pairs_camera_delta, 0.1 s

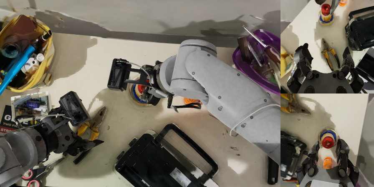R 14 -18 886, -37 11 92, 19 -96 19, 56. L -125 70 847, 63 -26 74, 54 82 -17, 102. Camera 925, 0 -20 -98

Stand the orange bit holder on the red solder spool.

R: position x=+2 y=+1 z=+1 rotation rx=+0.0 ry=+0.1 rz=+0.1 grip=+4 | L: position x=+0 y=+0 z=+0 grip=+1
